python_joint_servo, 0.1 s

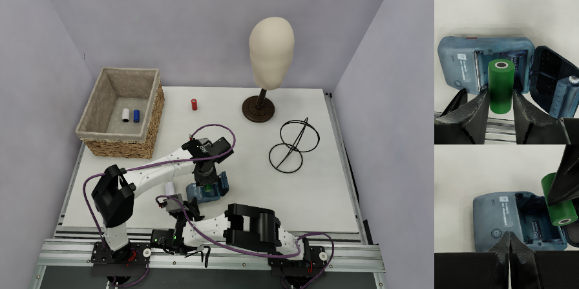R joints 86 124 76 -35 79 56, 183 61 57, 98 -3 -20, 6 -90 44, 0. L joints -53 107 87 -61 -14 -64, 235 14 95, 30 2 -95, 22 -97 4, 25. Camera -134 -28 991, 51 1 -86, 2 -100 0
right.servo_j([1.504, 2.167, 1.327, -0.612, 1.380, 0.977])
right.gripper.move(0.000)
left.servo_j([-0.919, 1.860, 1.526, -1.065, -0.243, -1.122])
left.gripper.move(0.025)

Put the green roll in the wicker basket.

right.servo_j([1.494, 2.193, 1.312, -0.604, 1.274, 0.979])
left.servo_j([-0.810, 1.797, 1.643, -1.214, -0.233, -0.966])
left.gripper.move(0.010)
